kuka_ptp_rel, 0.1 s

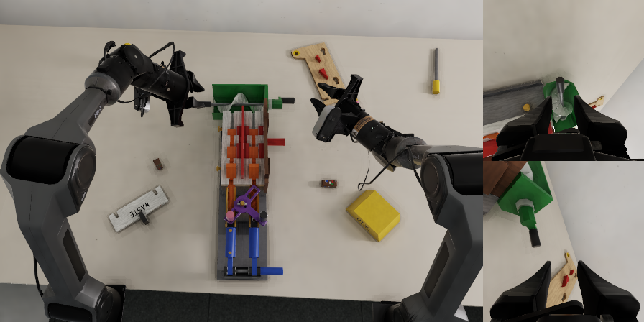R joints 6 120 -53 -39 -52 -39, 477 -138 93, 76 57 -31, 54 -29 79, 34. L joints -10 118 -87 -37 50 -74, 450 141 103, 24 -49 -84, 97 4 25, 30. Camera -3 12 840, 38 3 -93, 5 -100 -1

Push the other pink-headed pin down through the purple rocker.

R: PTP_REL {A1 0.16, A2 -0.50, A3 0.43, A4 2.45, A5 0.97, A6 0.68}
R: GRIP(35.1)
L: PTP_REL {A1 -1.17, A2 -1.24, A3 0.24, A4 0.66, A5 1.22, A6 -0.59}
L: GRIP(31.1)
